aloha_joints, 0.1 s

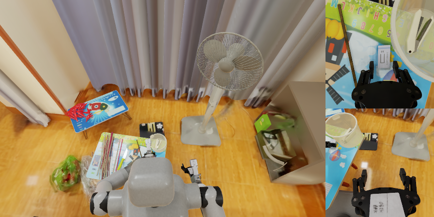R joints -57 15 1 -126 9 13 0, 264 -227 186, 81 13 -57, 16 -99 1, 70. L joints -23 13 70 -73 -78 12 58, 414 51 33, 53 4 -85, 10 -100 1, 41. Camera -103 -13 1482, 55 -4 -84, -5 -100 1
[-0.406, 0.232, 1.217, -1.280, -1.365, 0.211, 1.009, 0.58, -1.000, 0.263, 0.011, -2.207, 0.153, 0.232, -0.007, 1.00]

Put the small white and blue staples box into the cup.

[-0.416, 0.208, 1.223, -1.212, -1.357, 0.201, 0.972, 0.57, -1.000, 0.263, 0.011, -2.207, 0.153, 0.232, -0.007, 1.00]
